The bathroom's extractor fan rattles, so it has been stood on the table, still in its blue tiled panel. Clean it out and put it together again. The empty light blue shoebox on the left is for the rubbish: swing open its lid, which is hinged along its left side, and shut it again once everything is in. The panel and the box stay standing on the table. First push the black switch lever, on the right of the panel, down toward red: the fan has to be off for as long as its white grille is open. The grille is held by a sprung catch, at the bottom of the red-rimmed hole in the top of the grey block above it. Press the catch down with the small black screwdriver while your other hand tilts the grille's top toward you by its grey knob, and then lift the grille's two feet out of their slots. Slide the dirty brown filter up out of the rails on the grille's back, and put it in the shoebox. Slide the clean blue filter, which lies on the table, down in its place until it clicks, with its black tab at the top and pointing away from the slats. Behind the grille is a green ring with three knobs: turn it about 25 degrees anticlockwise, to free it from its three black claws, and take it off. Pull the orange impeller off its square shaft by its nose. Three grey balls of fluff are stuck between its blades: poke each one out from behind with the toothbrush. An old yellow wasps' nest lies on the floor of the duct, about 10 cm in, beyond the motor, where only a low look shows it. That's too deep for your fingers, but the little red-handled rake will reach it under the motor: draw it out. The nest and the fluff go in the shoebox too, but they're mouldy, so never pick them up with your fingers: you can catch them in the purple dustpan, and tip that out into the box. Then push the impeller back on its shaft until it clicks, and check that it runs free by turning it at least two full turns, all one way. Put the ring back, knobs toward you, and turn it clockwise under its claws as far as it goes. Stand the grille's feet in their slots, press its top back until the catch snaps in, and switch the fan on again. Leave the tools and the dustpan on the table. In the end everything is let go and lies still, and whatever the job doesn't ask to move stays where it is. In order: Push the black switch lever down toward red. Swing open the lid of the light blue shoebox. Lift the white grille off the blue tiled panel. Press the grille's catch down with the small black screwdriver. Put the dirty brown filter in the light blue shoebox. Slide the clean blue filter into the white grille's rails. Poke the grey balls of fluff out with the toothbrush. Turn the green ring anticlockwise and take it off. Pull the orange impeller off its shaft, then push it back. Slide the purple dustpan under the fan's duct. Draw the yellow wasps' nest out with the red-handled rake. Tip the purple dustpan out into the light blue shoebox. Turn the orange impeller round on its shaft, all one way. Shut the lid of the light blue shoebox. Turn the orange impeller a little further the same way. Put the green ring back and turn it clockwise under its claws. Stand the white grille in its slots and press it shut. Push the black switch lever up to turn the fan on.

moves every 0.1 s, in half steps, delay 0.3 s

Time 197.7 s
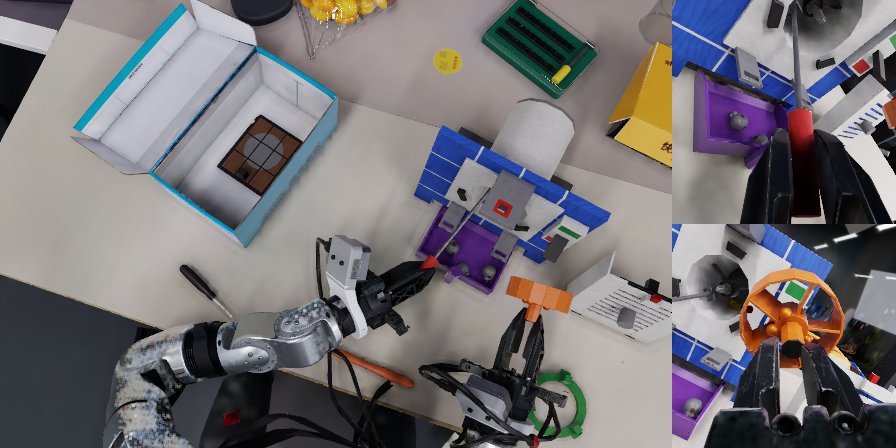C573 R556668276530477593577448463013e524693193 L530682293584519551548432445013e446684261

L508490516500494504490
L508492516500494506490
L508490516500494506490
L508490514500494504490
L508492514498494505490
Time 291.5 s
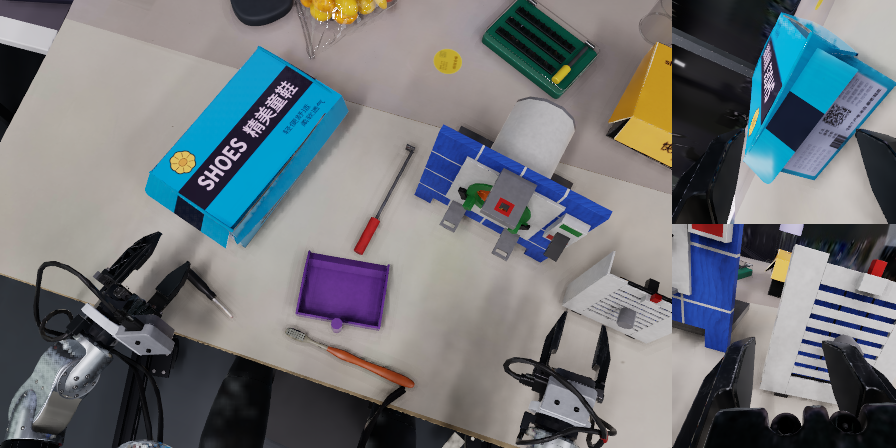C573 R578684276537501593590475465042e554678187 L450683297557511582533588466063e419669215

R516502487498502516500
R513500490498500511500
R511500489498500511500
R513500489497500510500
R513502489497500510500
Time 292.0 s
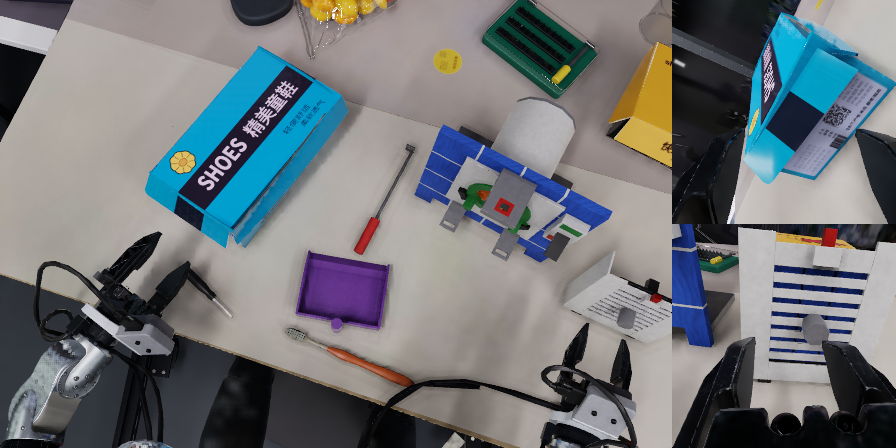C573 R584684273540509591591490461042e555676185 L450683297557511582533588466063e419669215

R512500491499500509500
R513500490499500509500
R512502491498500507500
R508502493
R503500497
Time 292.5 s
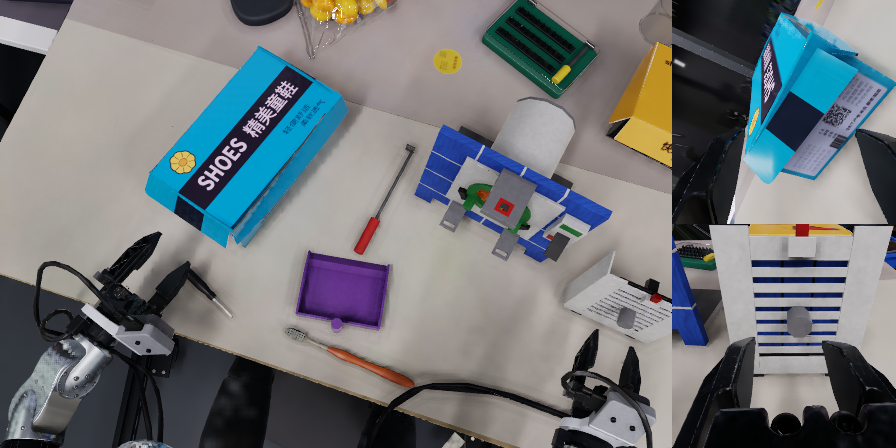C573 R587685271541514590591498459042e555674184 L450683297557511582533588466063e419669215

hold
hold
hold
hold
hold
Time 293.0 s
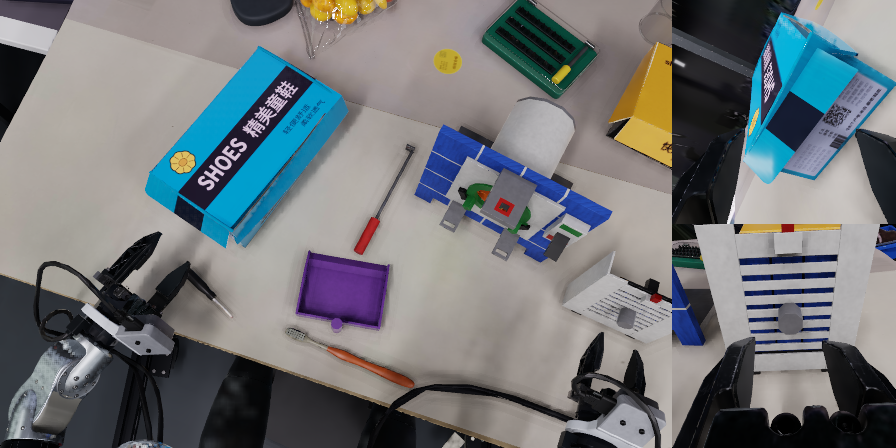C573 R588685270541516590591501459042e556674184 L450683297557511582533588466063e419669215

hold
hold
hold
hold
hold
R506504515
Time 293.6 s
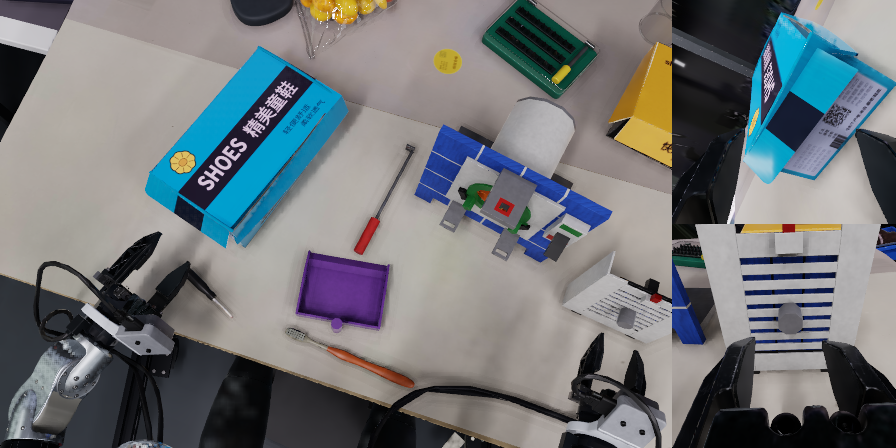C573 R588685270540515590591500459042e556674184 L450683297557511582533588466063e419669215

R513506529
R515510539
R514518535
R512518532
R511516528
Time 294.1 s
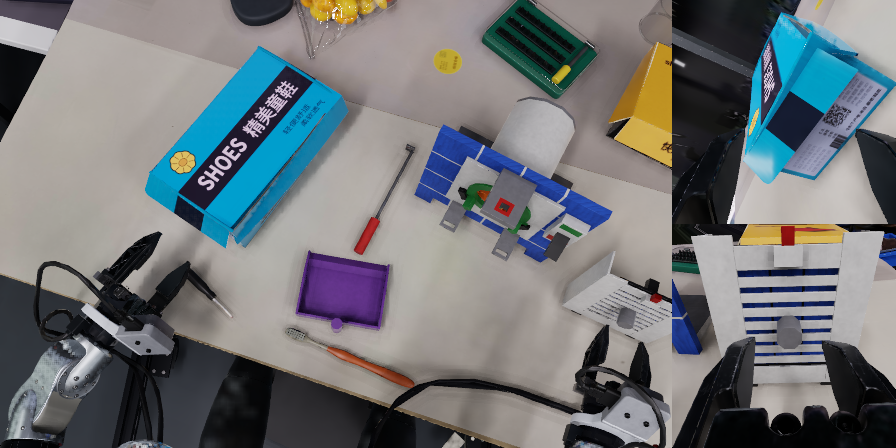C573 R590684273540514590591500459042e557674186 L450683297557511582533588466063e419669215

R505512517
R499510509
R495504504498500501460
R495502504500500500460
R496500506501498502473
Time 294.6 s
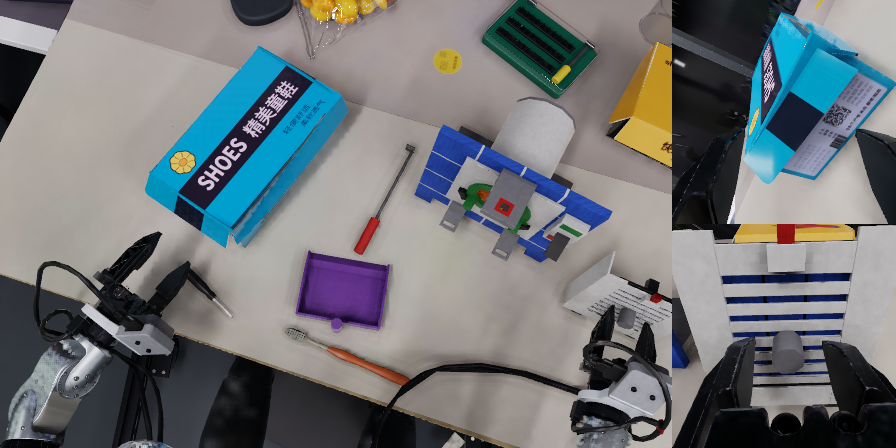C573 R593686279541515590591500459042e559676192 L450683297557511582533588466063e419669215

R496500506501498502483
R496500506501498502483
R495500504501500502483
R489470498504500500490
R478442493506500498490
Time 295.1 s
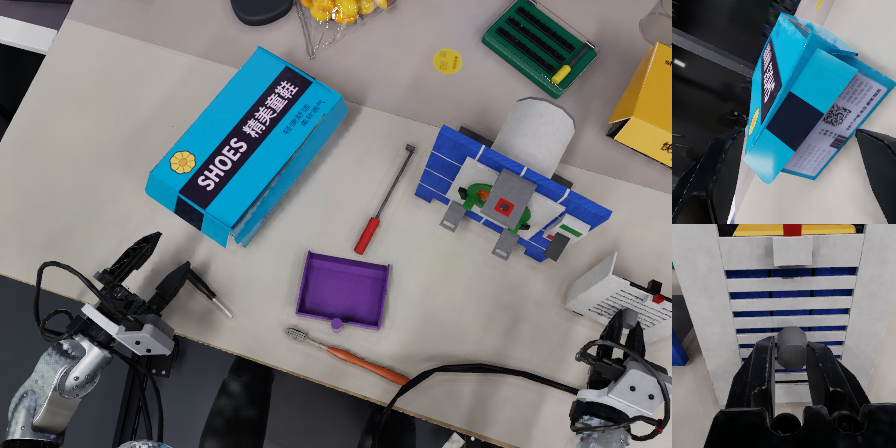C573 R593687279541515590591499459018e559676192 L450683297557511582533588466063e419669215

R457434483513498495490
R439440475522498491490
R427454468525500492490
R421450479525500488490
R415450492525498488490
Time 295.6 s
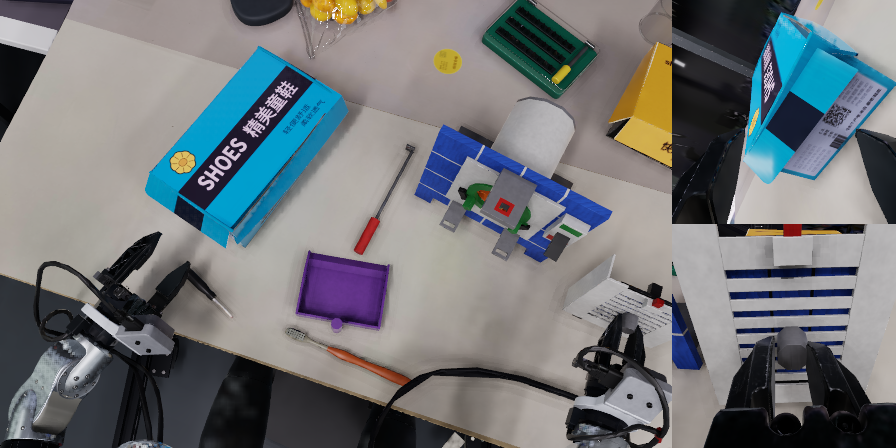C573 R588681276541514590591498459018e558674189 L450683297557511582533588466063e419669215

R410460501522496489490
R411468509518496491490
R410472518516496492490
R411476526512496493490
R411480530510498494490
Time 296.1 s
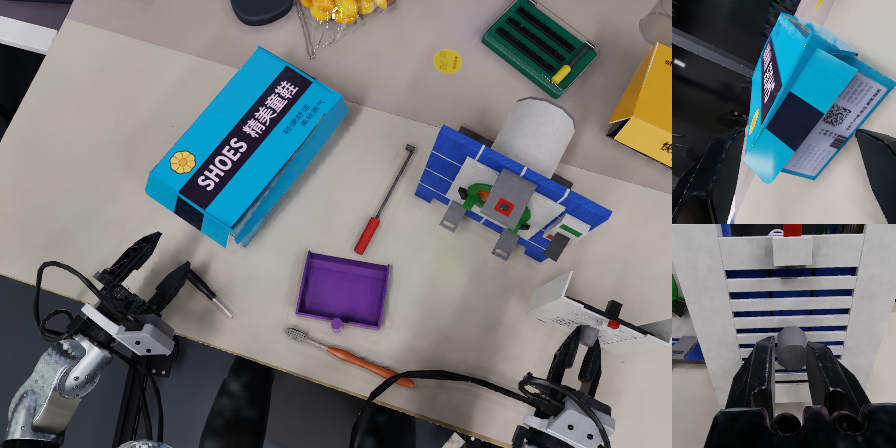C573 R573674272542497591591498458018e551678184 L450683297557511582533588466063e419669215

R410482533509500495490
R410486533509500496490
R412492539511502496490
R417498541511502496490
R423502541511504496490
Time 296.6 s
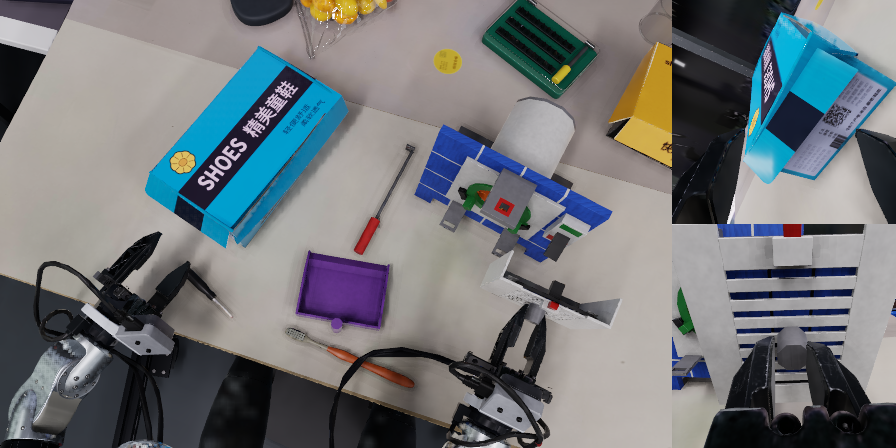C573 R556669278542486590590497457018e547686192 L450683297557511582533588466063e419669215

R440504528507502497490
R458504529509500496490
R472502532510500498490
R475500535513500499490
R477500528511498500490
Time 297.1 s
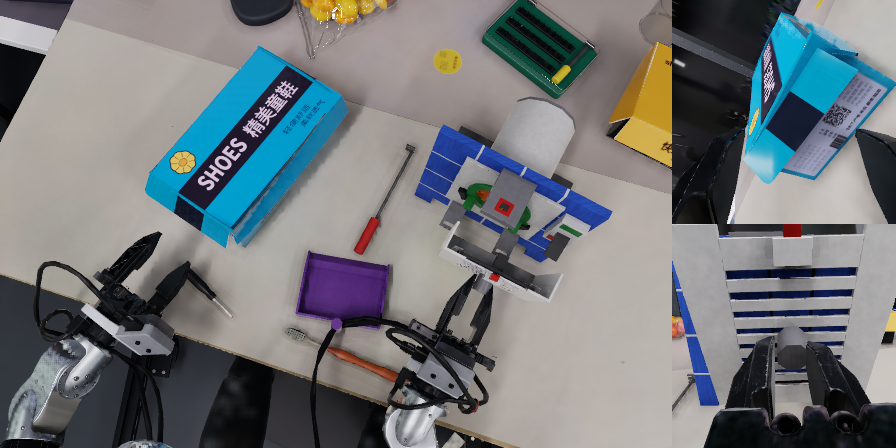C573 R543669286546479586588497452018e540692205 L450683297557511582533588466064e419669215

R483498522506496500490
R486494520504496500490
R490490519503496503490
R492490518504496505490
R494492517503494503490
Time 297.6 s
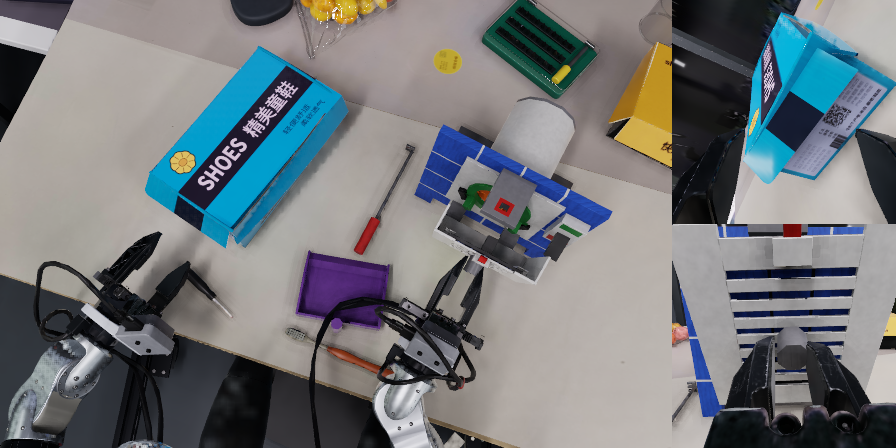C573 R542671291548475584587497450018e538693210 L450683297557511582533588466064e419669215

R491492516503494503490
R489490511503496503490
R486488508503496503490
R485488506503494503490
R484488504503494503490
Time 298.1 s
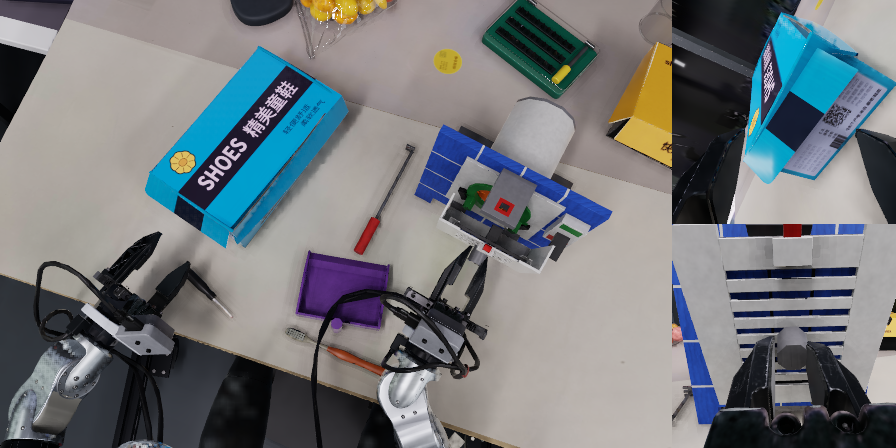C573 R543671294548475584587498450018e538692213 L450683297557511582533588466064e419669215

R484488504505494502490
R484488502505496502490
R484488504505496502490
R484488504505496502490
R484488504505494502490
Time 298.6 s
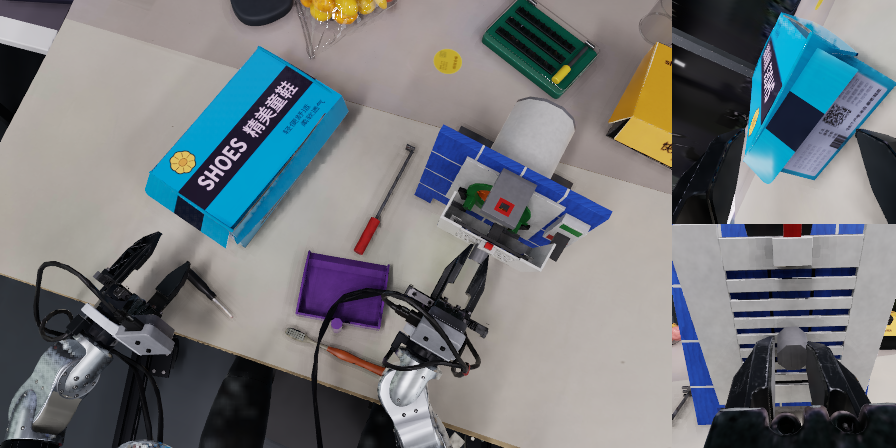C573 R543671295548476584587498450018e538692213 L450683297557511582533588466064e419669215

R484488502505494502490
R484488502505494502490
R484488502505496502490
R484488502505496502490
R484488502504496500490
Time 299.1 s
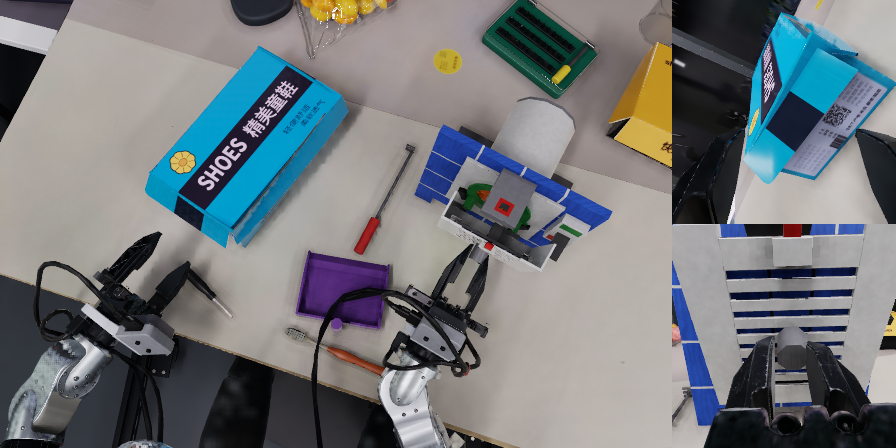C573 R543671295548475584587498450018e538692213 L450683297557511582533588466064e419669215

R483488505504494500490
R483488505504494500490
R482488503504494500490
R484488502505496502490
R484488502505496502490
R484488502504494500490
R484488502504494500490
R482488503504494500490
R482488503505496502490
R484488502505496502490
R484488502505494502490
R484488502504494500490
R484488502504494500490
R484488502504496500490
R484488502505496502490
R484488502503496503490
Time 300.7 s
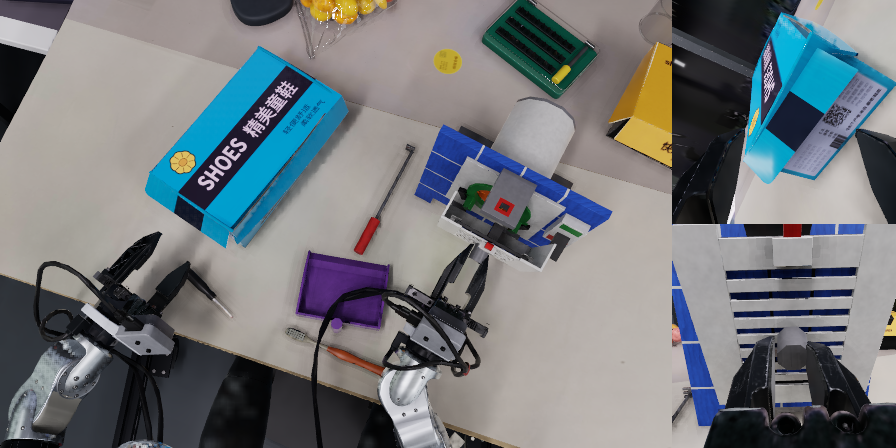C573 R543671295548475584587498450018e538692213 L450683297557511582533588466064e419669215

R482488503503494501490
R482488503503494501490
R482488503505494502490
R484488504505496502490
R484488504505496502490
R484490504505494502490
R484488502505494502490
R484486502505494502490
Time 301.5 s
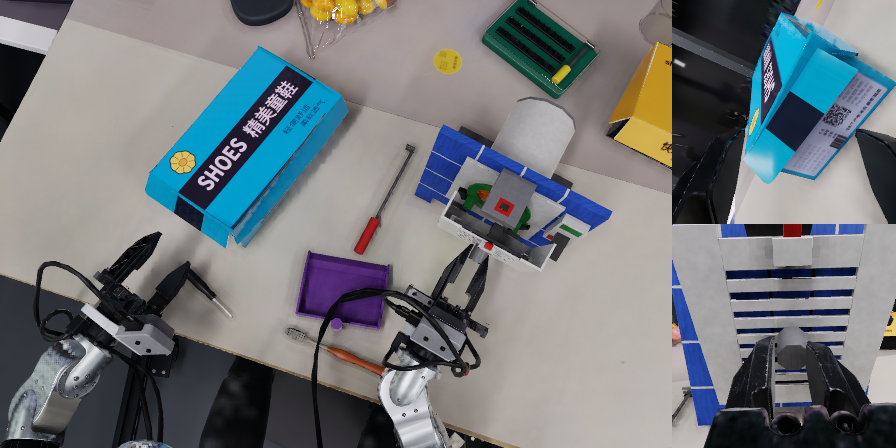C573 R543671295548476584587498450018e538692213 L450683297557511582533588466064e419669215

R484488502504496500490
R484488502504496500490
R484488502504496500490
R484490504503494501490
R483490505503494501490
R486490503
R486490501
R486490501505496502490
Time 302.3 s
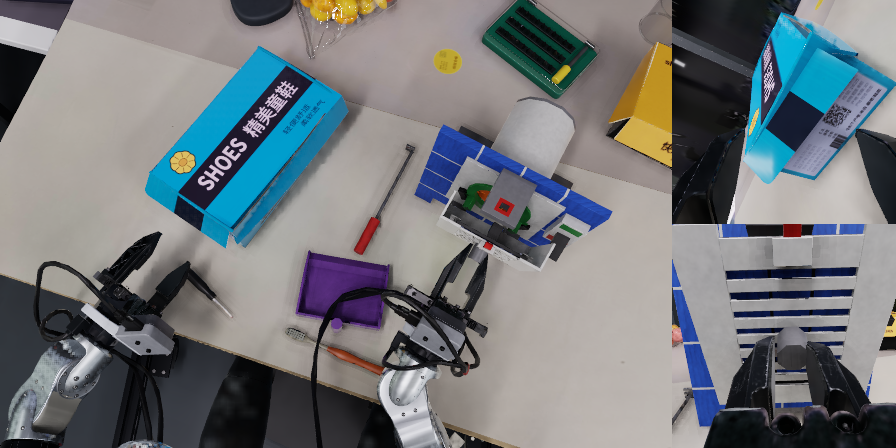C573 R543671295548475584587498450018e538692213 L450683297557511582533588466064e419669215

R488492502
R488492502
R488492502
R488492502
R488492502
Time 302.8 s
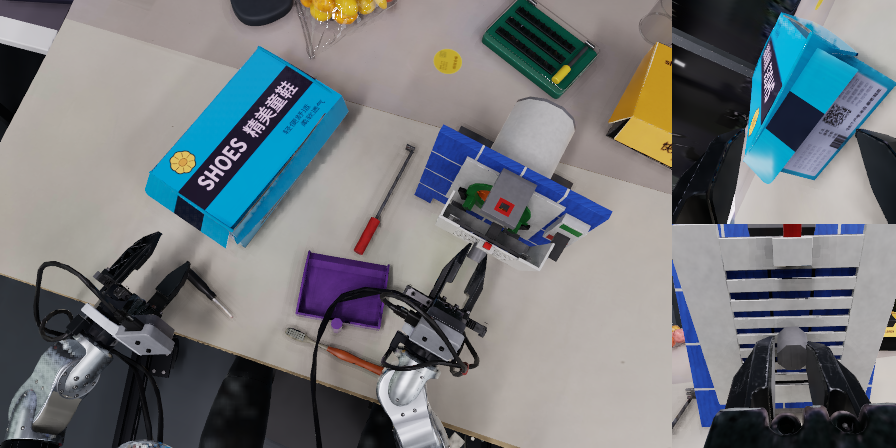C573 R543671295548475584587499450018e538692213 L450683297557511582533588466064e419669215

R488492502
R488492502
R488492502
R490492502
R492494501
R492494501
R492494501
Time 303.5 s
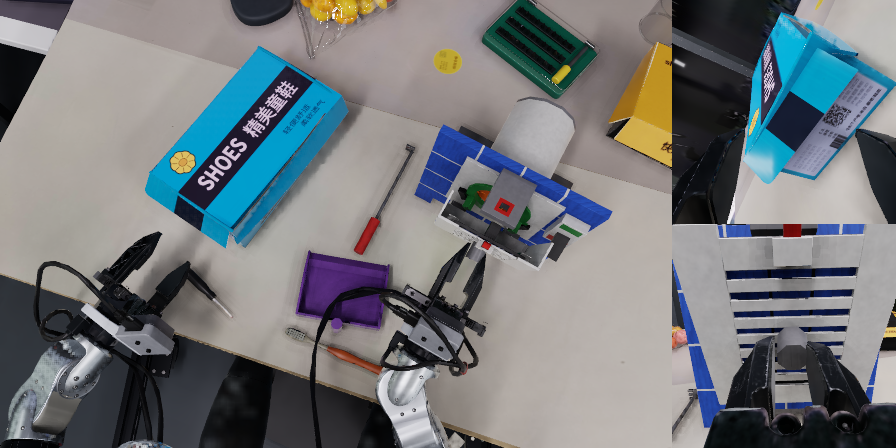C573 R542670295547475584587499451018e538692213 L450683297557511582533588466064e419669215

R492494501
R492494501
R492494501
R494494500
R496496500
R498496501
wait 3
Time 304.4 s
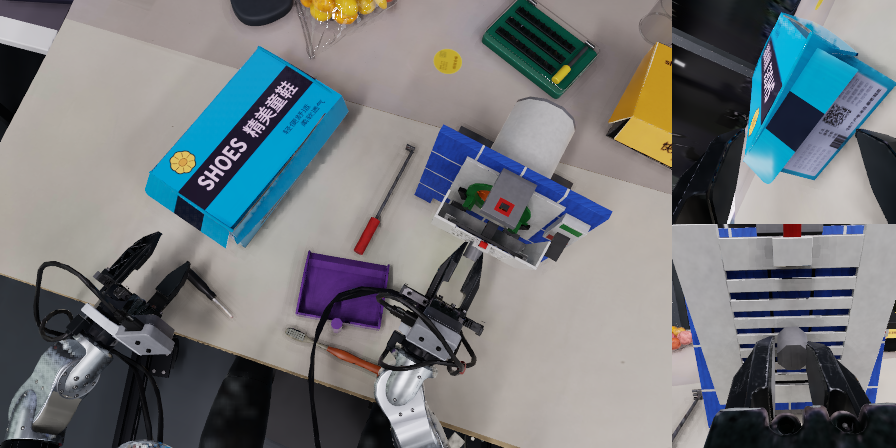C573 R542670295547474585588499452018e538692214 L450683297557511582533588466064e419669215

hold
R502498506498500501490
R506498510494500502490
R508500510494502502490
R508504510493502505490
R509504512493502505490
R508502510495502504490
R507502508
R507504508497500503490
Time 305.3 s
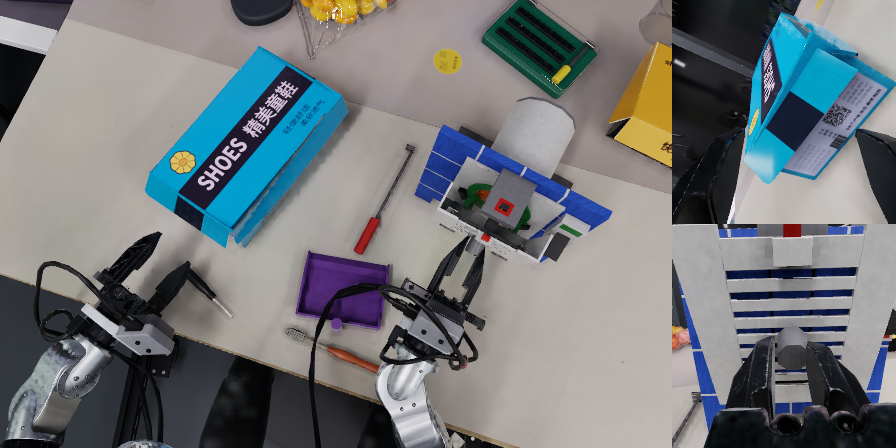C573 R542669297547477585587499451018e538692216 L450683297557511582533588466064e419669215

R507504506
R506504504
R503504503
R501504502
R501504502
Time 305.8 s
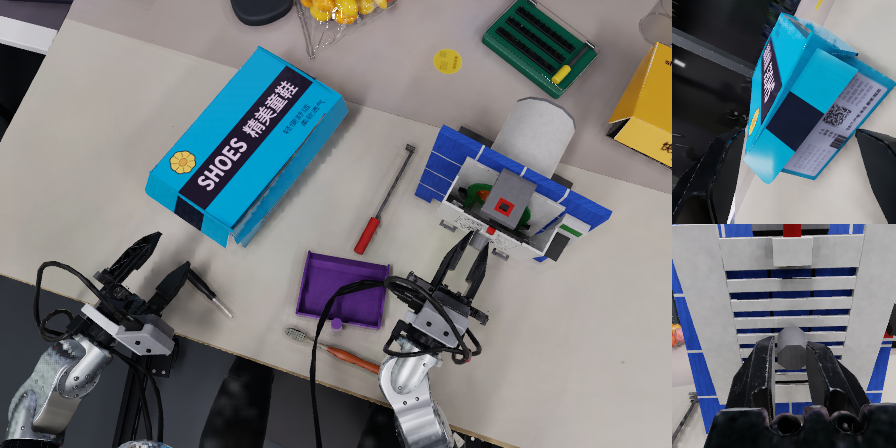C573 R543669298548479585587500451018e538692217 L450683297557511582533588466064e419669215

R503504501
R503504501
R503504501
R503504501
R503504501
R503504501
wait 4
R500502500498500501490
R501504502
R501506502496500501490
R501506502
R499506503496500501490
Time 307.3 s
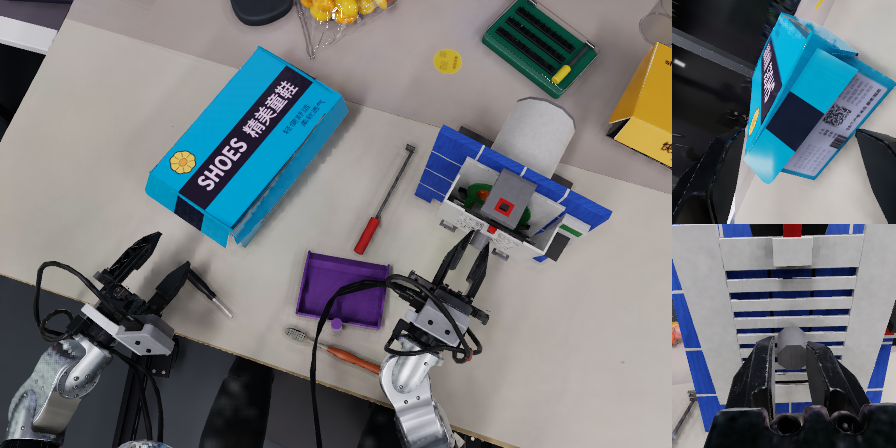C573 R544670299548480585587500451018e538692217 L450683297557511582533588466064e419669215

R499506503
R501504502
hold
hold
hold
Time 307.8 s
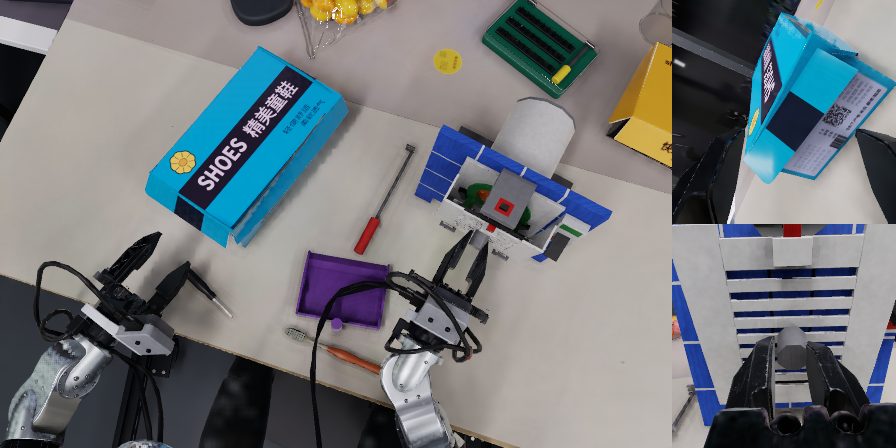C573 R544672299548482586587499451018e538692217 L450683297557511582533588466064e419669215

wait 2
R501500502495500504490
R501500504491500505490
R502500506488500507490
R503500507488500507490
R503500507488500507490
R503500507487500505490
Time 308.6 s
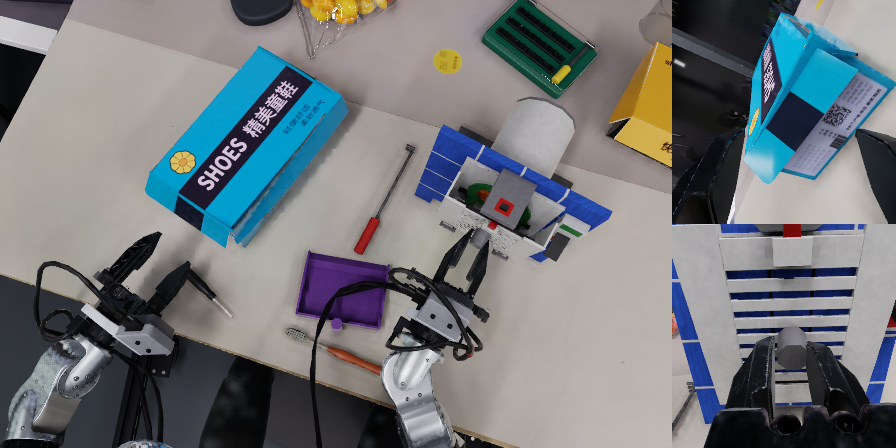C573 R544672300548486586587500451018e537692218 L450683297557511582533588466064e419669215

R500500500500500500490
R500500500500500500490
hold
hold
hold
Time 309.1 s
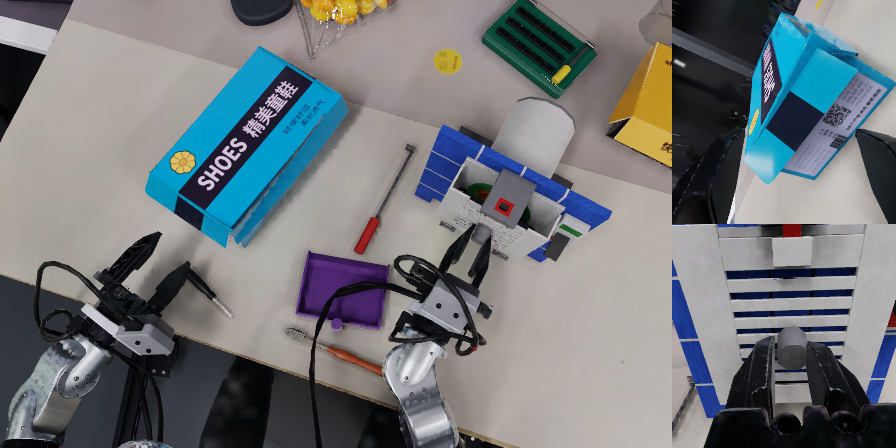C573 R545671301549493587587500451018e537691221 L450683297557511582533588466064e419669215

R501500502496500501490
R502500506493500503490
R504500505489500504490
R504502505489500504490
R504502505491500505490
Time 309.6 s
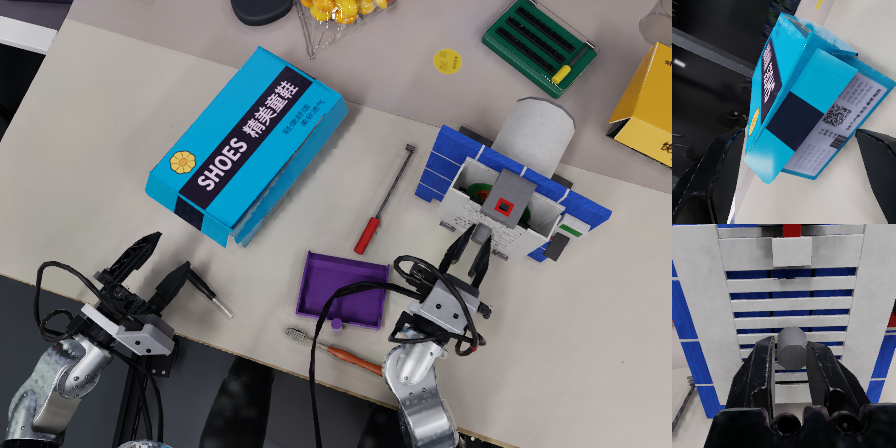C573 R545671301549494587587500451018e537691221 L450683297557511582533588466064e419669215

R502500506491500505490
R501500504493500503490
R503502503
R502502499501500497490
R501500497507500495490
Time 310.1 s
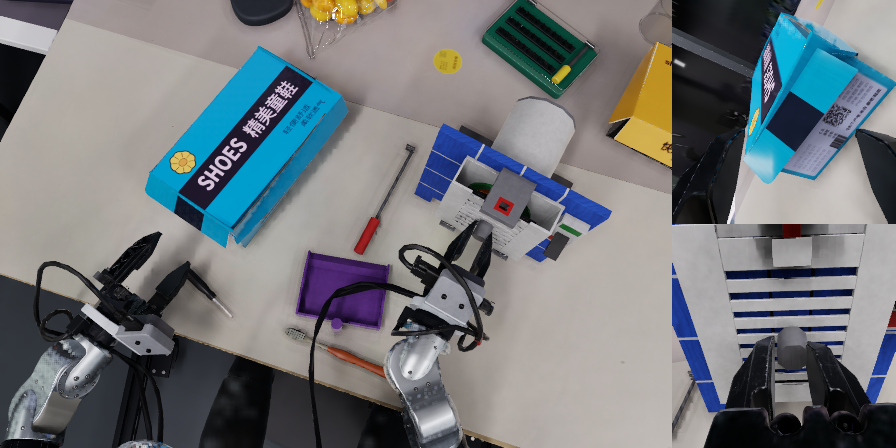C573 R545671302549501587587500451018e536691223 L450683297557511582533588466064e419669215

R500500496510500494490
R498500494510500494490
R499500496507500495490
R497502497
hold
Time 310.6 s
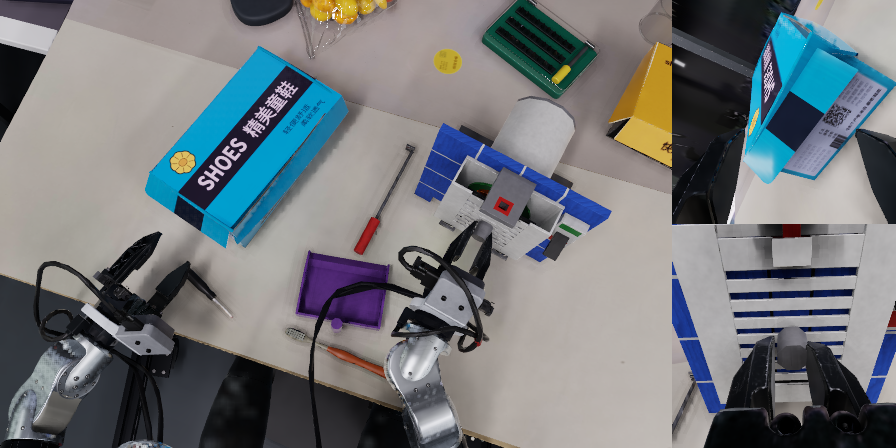C573 R545671302549499587587501451018e537691223 L450683297557511582533588466064e419669215

hold
hold
hold
R500500500
hold
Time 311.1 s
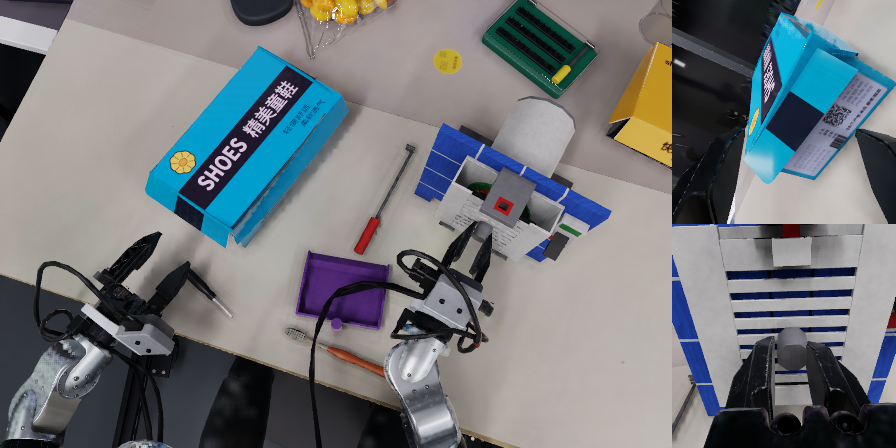C573 R545671302549496587587501451018e537691222 L450683297557511582533588466064e419669215

hold
hold
R500500500500500500525
R500500500500500500525
R500500500500500500520
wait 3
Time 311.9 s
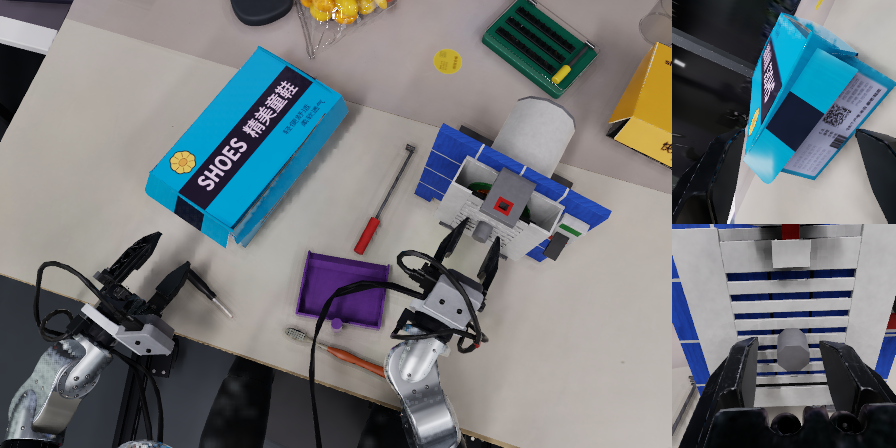C573 R545671302549496587587501451040e537691221 L450683297557511582533588466064e419669215

hold
R489504483
R480504465
R472506451
R470504450
R479502467
R488500485
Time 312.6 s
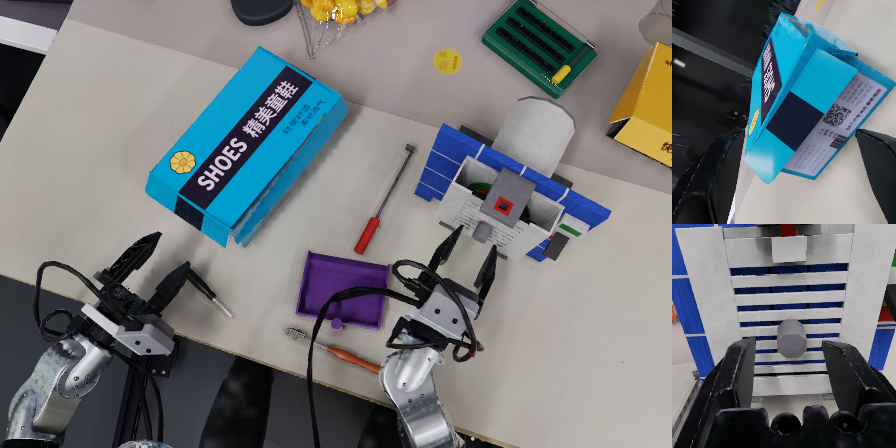C573 R543671298549496587587502451042e536692219 L450683297557511582533588466064e419669215

R518508486496510500500
R543516477494520500500
R568522469494526502500
R578522470494528502500
R566516476496522501500
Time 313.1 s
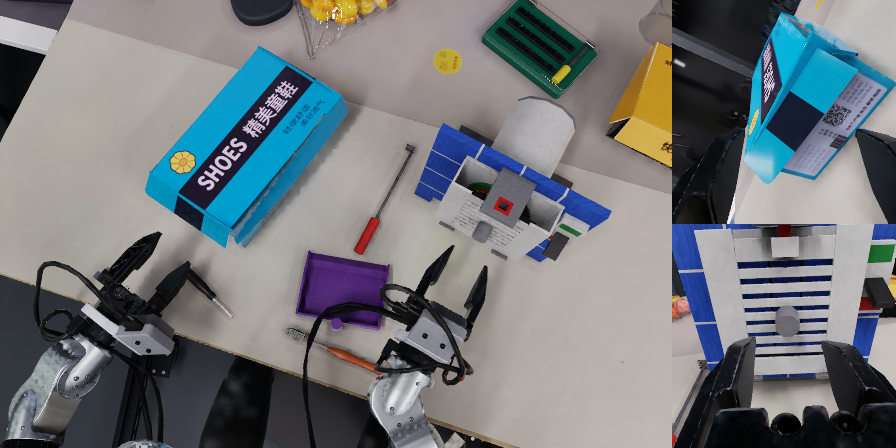C573 R541672292551496586586501449042e536693215 L450683297557511582533588466064e419669215

R561516480497522503500
R563522480494522502500
R545520484494516502500
R524514491496508501500
R507510497499502503460
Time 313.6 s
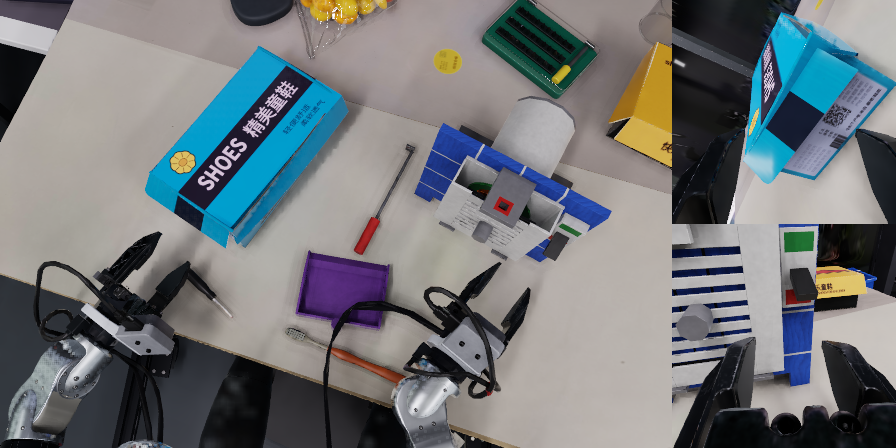C573 R555674287565498576576501435042e536693212 L450683297557511582533588466064e419669215

R503510497496500501460
R501510497496500501473
R501510497496500501494
R499508498
R499508498
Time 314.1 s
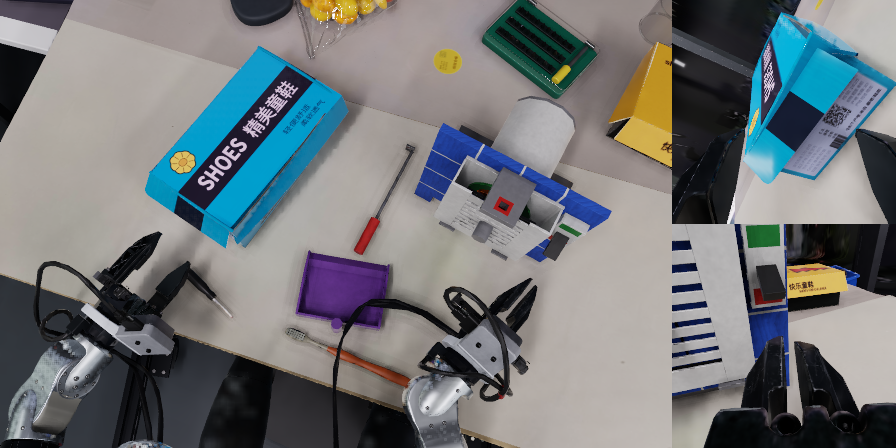C573 R560675286569499572572501431004e537693211 L450683297557511582533588466064e419669215

R499508498
R512506521
R523504543
R530500550
R528500545
R518488525
R509482512
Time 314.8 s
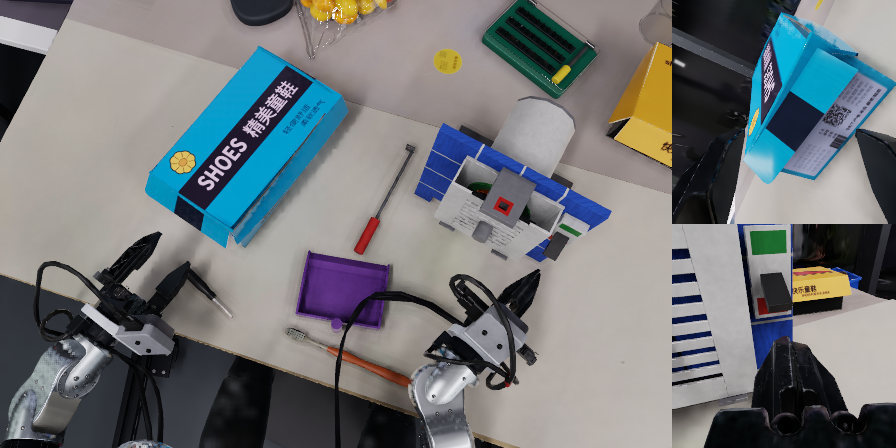C573 R562674290569498573573501431000e538692214 L450683297557511582533588466064e419669215

R504470500
R502458499
R502458499
R502464499
R502478499
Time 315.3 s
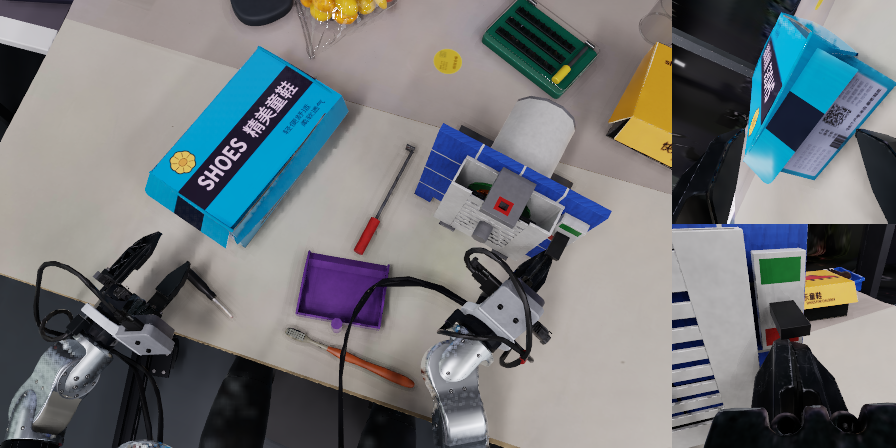C573 R565670295569500573573500431000e540690221 L450683297557511582533588466064e419669215

R502480499
R491484482508500499500
R482488464508500499500
R472490455506500500540
R470500460502500499540e480514476
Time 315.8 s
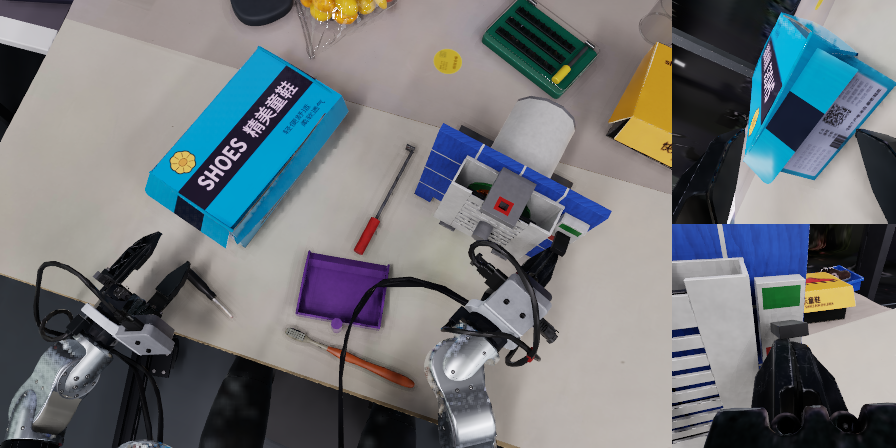C573 R565667294568503573573498432000e540689224 L450683297557511582533588466064e419669215

R472506466497500499535
R480506476497500499515
R482504481
R483506485
R483508485
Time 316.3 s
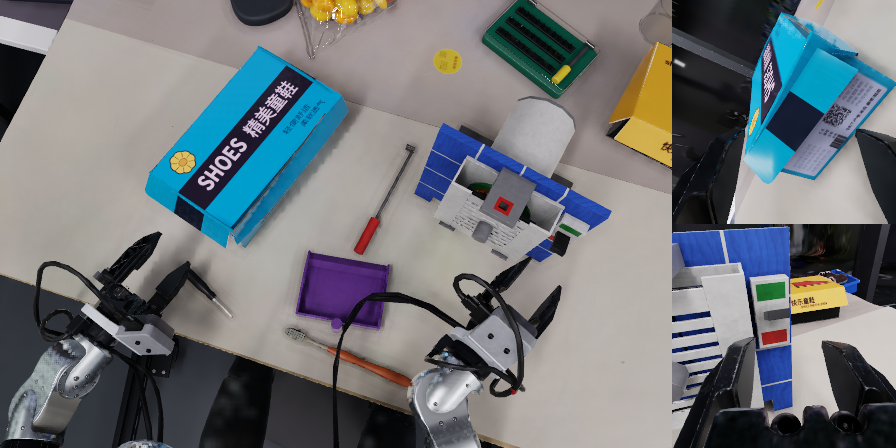C573 R560665286569500573573501431043e537692220 L450683297557511582533588466064e419669215

R486508486
R486508486
R486508486
R487508488
R491508493
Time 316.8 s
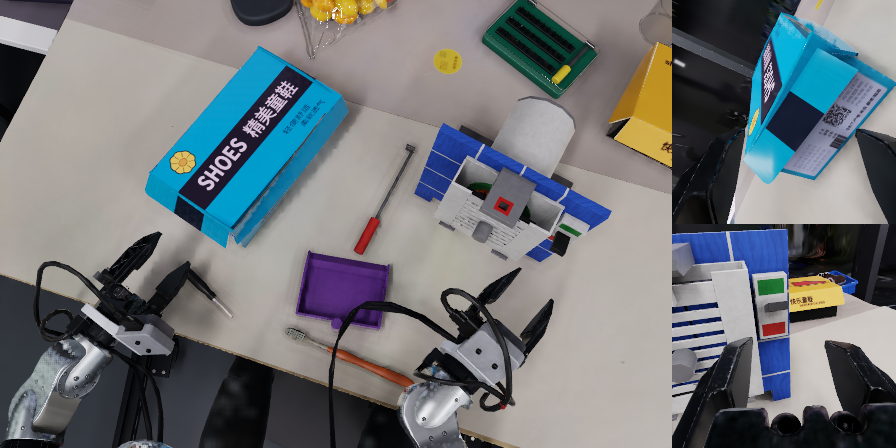C573 R557665283569499573573501431045e536692218 L450683297557511582533588466064e419669215

R495506498
R497508499
R498508501
R498506501
R498508501
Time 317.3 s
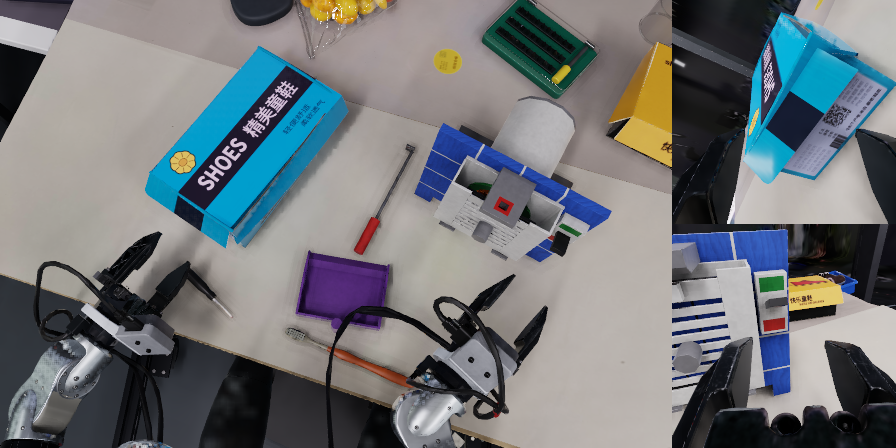C573 R555665281569499573573501431045e535693217 L450683297557511582533588466064e419669215

R498508501
R498506501
R498506501
R498506501
R498506501
R498506501
R498506501
R498506501
R498506501
R498506501
R498506501
R500506500
R500506500
R500506500
R500506500
R500504500
R500504500
R500504500
R500504500
hold
hold
R500504500
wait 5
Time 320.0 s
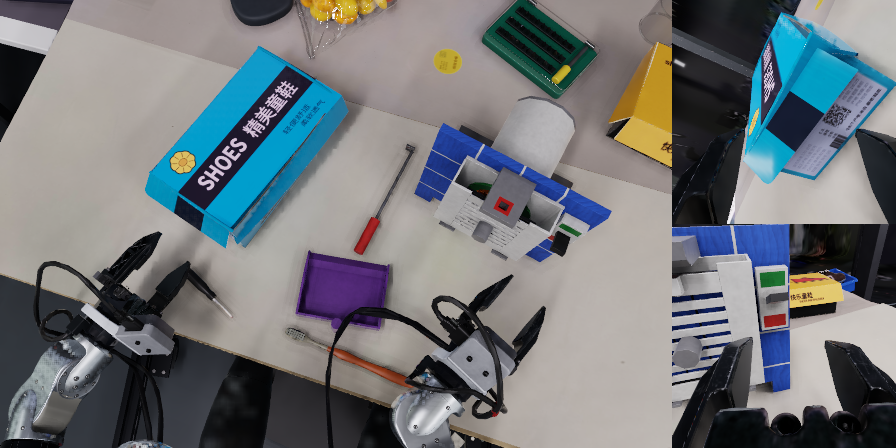C573 R555665281569500573573500431045e535693217 L450683297557511582533588466064e419669215

hold
hold
hold
hold
hold
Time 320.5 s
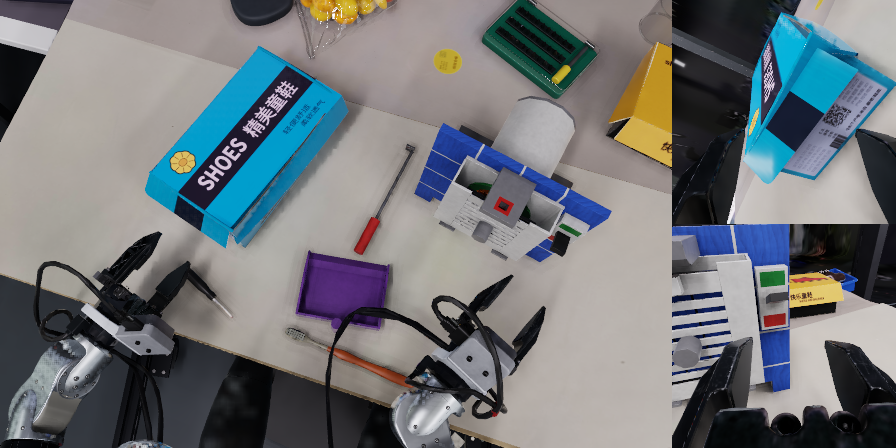C573 R555665281569500573573500431045e535693217 L450683297557511582533588466064e419669215

done
